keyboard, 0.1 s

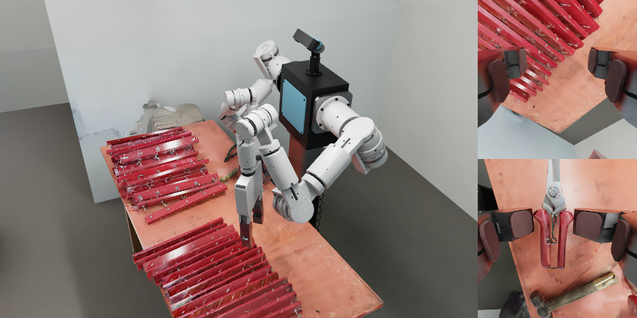R 81 1249 1603, 5 99 -14, -96 1 -29, 26. L 51 1094 1129, 7 100 5, 38 -7 92, 102. Camera 1298, 0 56 83, 100 0 0

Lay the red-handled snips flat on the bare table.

R> d3 r1 s5 e2 l1 x11
